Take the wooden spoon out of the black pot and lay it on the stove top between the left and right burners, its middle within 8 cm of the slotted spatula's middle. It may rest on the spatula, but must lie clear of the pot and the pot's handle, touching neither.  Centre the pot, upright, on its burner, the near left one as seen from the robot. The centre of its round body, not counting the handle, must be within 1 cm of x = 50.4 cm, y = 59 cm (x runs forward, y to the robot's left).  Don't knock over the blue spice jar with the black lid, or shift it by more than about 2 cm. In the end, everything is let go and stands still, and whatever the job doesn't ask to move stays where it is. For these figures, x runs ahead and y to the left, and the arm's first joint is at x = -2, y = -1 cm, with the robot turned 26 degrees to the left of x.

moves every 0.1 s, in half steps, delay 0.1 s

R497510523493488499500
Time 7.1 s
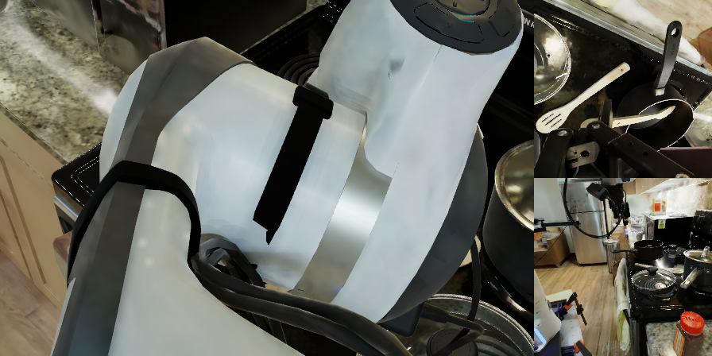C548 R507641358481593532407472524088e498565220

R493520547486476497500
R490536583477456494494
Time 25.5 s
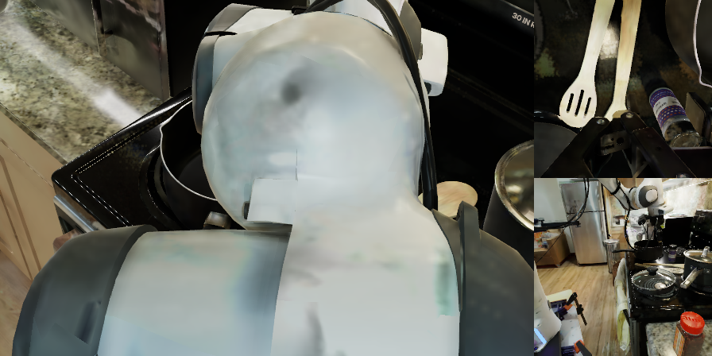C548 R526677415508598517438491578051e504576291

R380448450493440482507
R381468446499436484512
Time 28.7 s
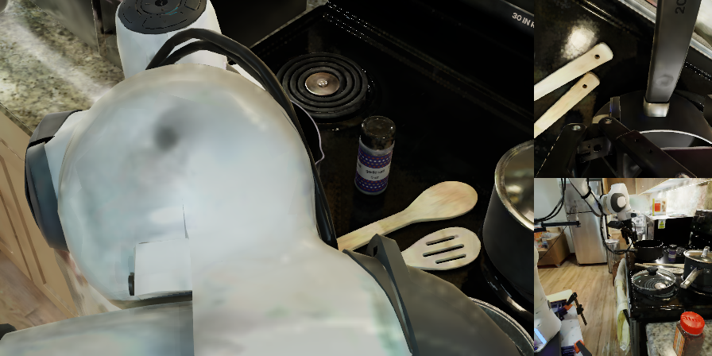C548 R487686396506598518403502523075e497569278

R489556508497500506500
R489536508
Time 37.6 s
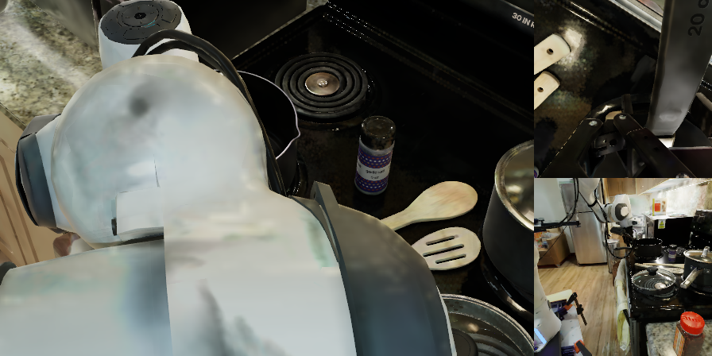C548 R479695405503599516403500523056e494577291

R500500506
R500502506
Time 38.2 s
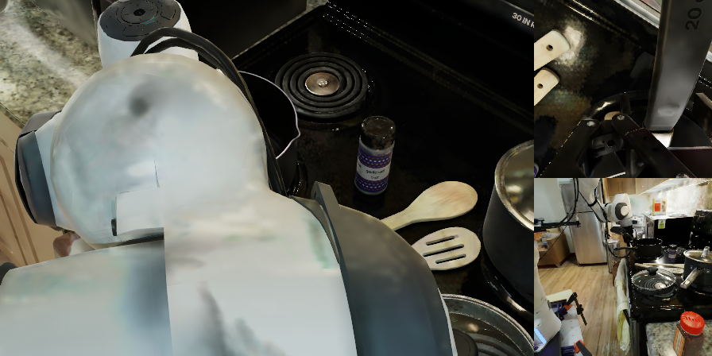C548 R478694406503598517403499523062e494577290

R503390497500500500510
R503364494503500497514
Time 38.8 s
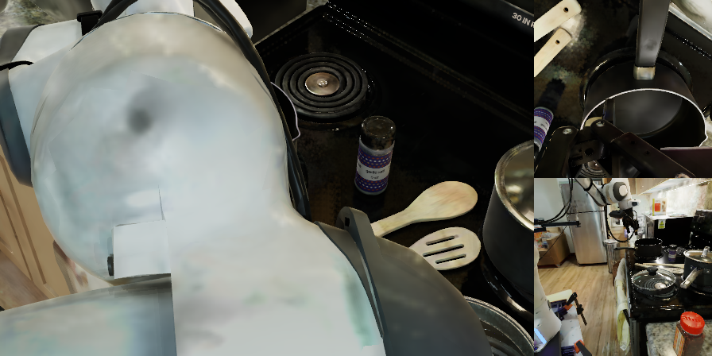C548 R479666410505597524403499523086e496571281

R496432490
R494468489
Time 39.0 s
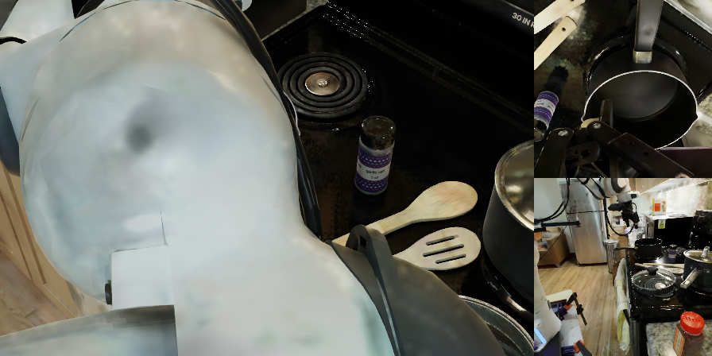C548 R480658410505596526402499522088e496569277

R494490492
R494502492
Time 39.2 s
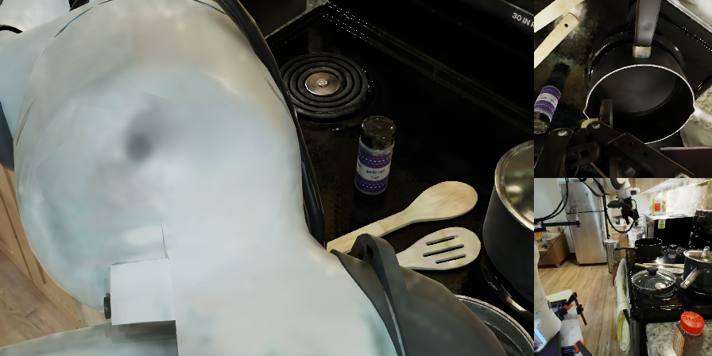C548 R480655410505596527402500522088e496568276

R493504493
R493504493
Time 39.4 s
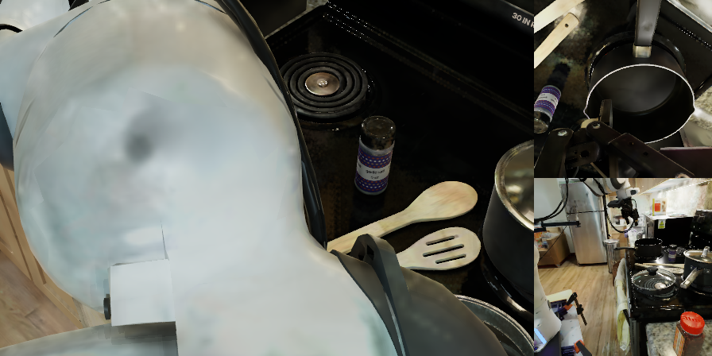C548 R480655410506596527402500522088e496568276

R493504493
R493502496
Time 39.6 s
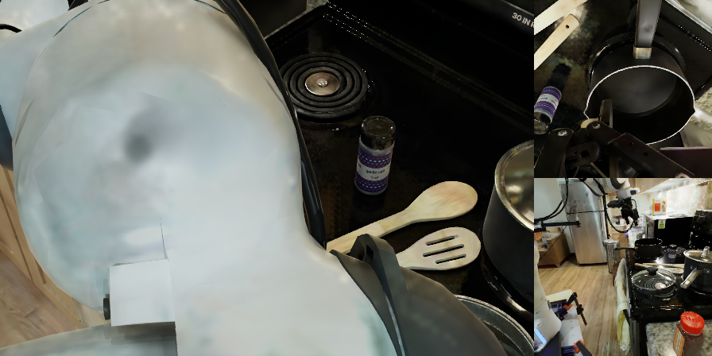C548 R480655409506596526402500522088e496568276

R496502499
hold
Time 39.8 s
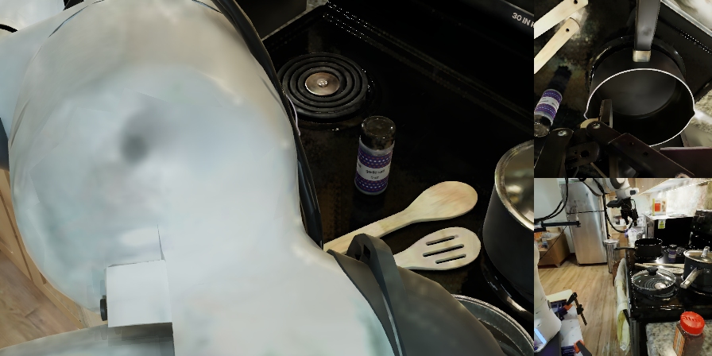C548 R479655408506597525403500523088e496568276

hold
R501502504
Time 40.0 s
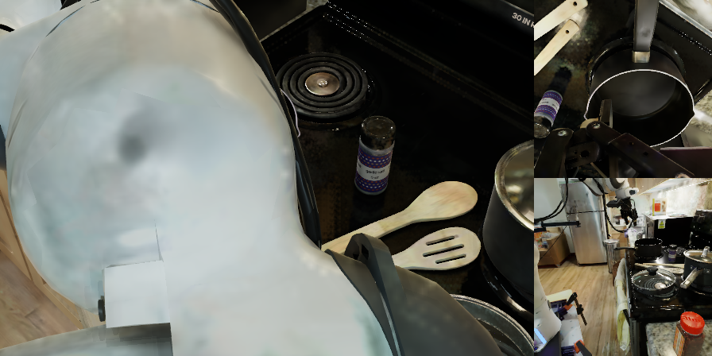C548 R479655408506597525403500523088e496568276

R501502504
hold
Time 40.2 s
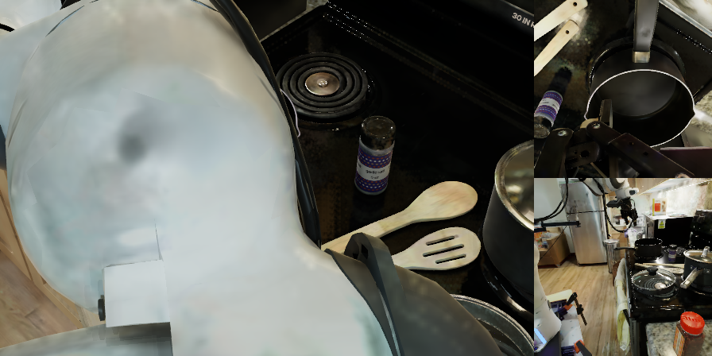C548 R479655408506597525403500524088e496568276

hold
hold
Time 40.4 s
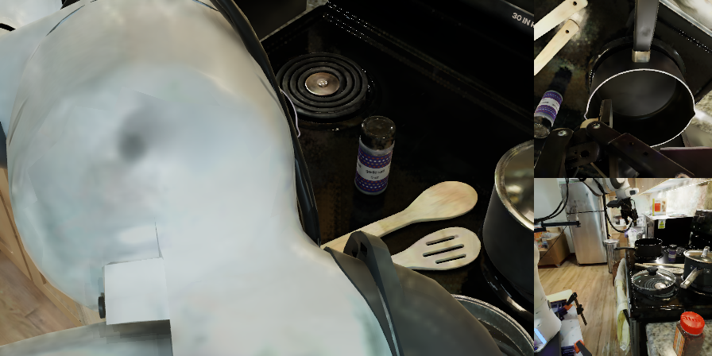C548 R479655409506597524403500524088e496569277

hold
hold
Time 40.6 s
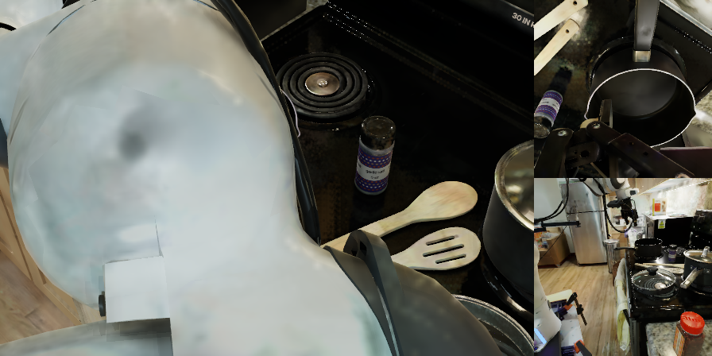C548 R479655409506597524403500524088e496569277

hold
hold
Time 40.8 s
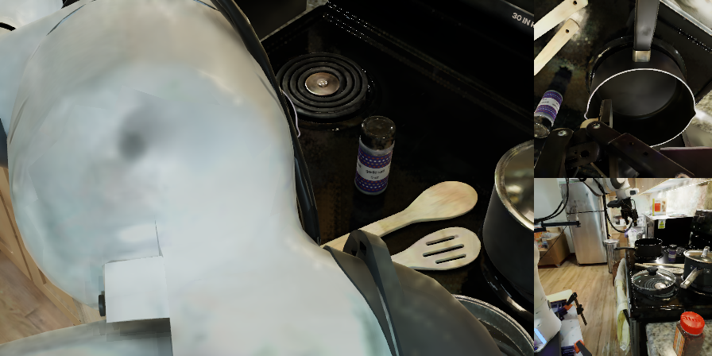C548 R479655409506597525403500524088e496569277

hold
hold
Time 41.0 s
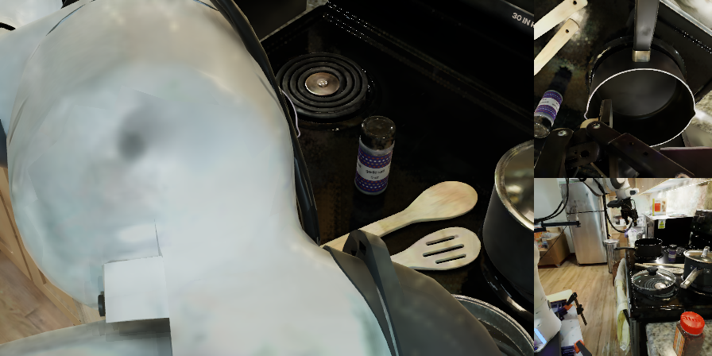C548 R479655409506597525403500524088e496569277

hold
hold
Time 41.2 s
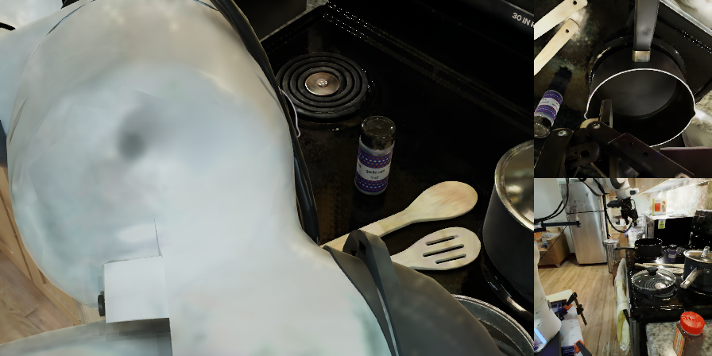C548 R479655409506597525403500524088e496569277

hold
hold
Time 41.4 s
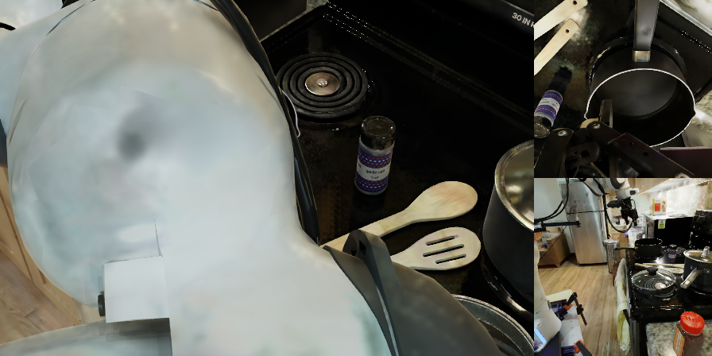C548 R479655409506597525403500524088e496569277

hold
hold
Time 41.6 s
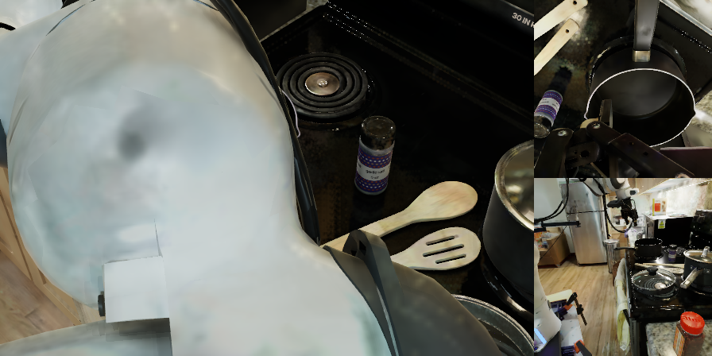C548 R479655409506597525403500524088e496569277

done
